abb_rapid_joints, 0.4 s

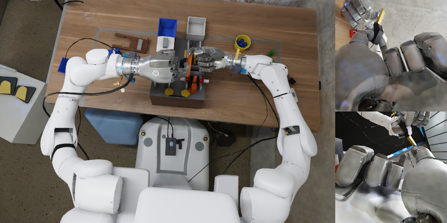R joints -28 -44 -30 -90 76 -43 53, 470 -18 347, -46 67 58, -18 -71 68, 14, tips -57 -149 233, -55 -170 234, -29 -143 139, -8 -144 134, 11 -149 126. L joints 41 46 2 -124 89 -56 39, 413 13 368, 67 -59 -44, -22 -73 64, 9, tips -59 157 217, -59 175 218, -33 153 124, -12 156 120, 8 161 112. Camera 107 43 1037, 20 2 -98, 8 -100 0
T_ROB_R: MoveAbsJ [-27.7,-44.5,-30.4,-89.7,76.4,-43.2,52.8], vmax, fine, tool0;
T_ROB_R: g_MoveTo 14.0;
T_ROB_R: Set_thumb [-57.4,-148.6,233.5];
T_ROB_R: Set_index [-54.8,-169.8,233.5];
T_ROB_R: Set_middle [-29.1,-142.9,139.1];
T_ROB_R: Set_ring [-8.3,-143.5,134.2];
T_ROB_R: Set_little [11.3,-148.8,126.0];
T_ROB_L: MoveAbsJ [41.3,46.1,1.6,-123.6,89.2,-55.7,39.0], vmax, fine, tool0;
T_ROB_L: g_MoveTo 8.5;
T_ROB_L: Set_thumb [-59.1,157.1,216.9];
T_ROB_L: Set_index [-58.8,174.9,218.3];
T_ROB_L: Set_middle [-32.9,153.4,123.6];
T_ROB_L: Set_ring [-11.7,155.8,120.0];
T_ROB_L: Set_little [8.2,161.3,112.3];

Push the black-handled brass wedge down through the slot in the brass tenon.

T_ROB_R: MoveAbsJ [-23.1,-44.2,-33.0,-87.1,70.3,-42.2,56.9], vmax, fine, tool0;
T_ROB_R: g_MoveTo 16.0;
T_ROB_R: Set_thumb [-57.0,-149.4,233.1];
T_ROB_R: Set_little [11.3,-148.9,126.0];
T_ROB_L: MoveAbsJ [46.5,47.5,-4.9,-127.0,80.6,-57.4,33.9], vmax, fine, tool0;
T_ROB_L: g_MoveTo 0.0;
T_ROB_L: Set_thumb [-59.0,157.0,216.9];
T_ROB_L: Set_index [-58.8,174.8,218.2];
T_ROB_L: Set_ring [-11.7,156.0,119.8];
